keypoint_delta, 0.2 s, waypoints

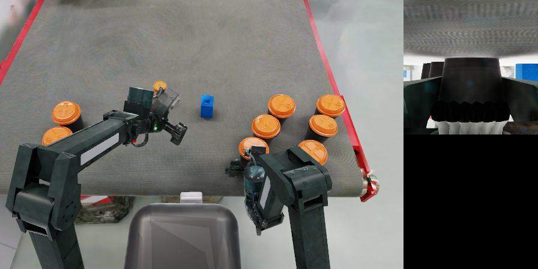R 176 815 448, 8 35 93, -100 0 8, 67. L -79 701 505, 43 72 55, -79 1 62, 87. Camera 842, 1 84 55, 100 -2 0

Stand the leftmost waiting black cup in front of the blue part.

R497490499486501502507503498 L500500500
